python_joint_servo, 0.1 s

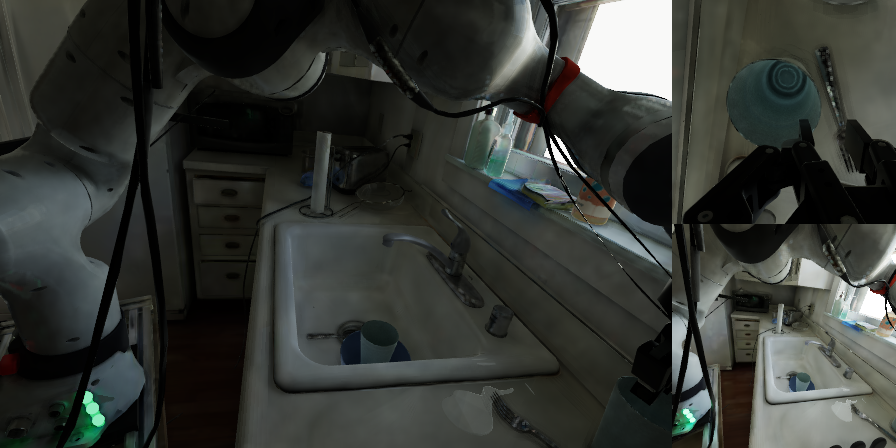R joints -23 38 -18 -75 18 117 -128, 623 -434 178, 13 -1 -99, -99 9 -13, 31. Camera 121 -478 479, 47 78 -42, 88 -47 11
arm.servo_j([-0.406, 0.662, -0.312, -1.313, 0.306, 2.048, -2.235])
arm.gripper.move(0.031)

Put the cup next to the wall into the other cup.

arm.servo_j([-0.410, 0.677, -0.308, -1.316, 0.311, 2.068, -2.240])
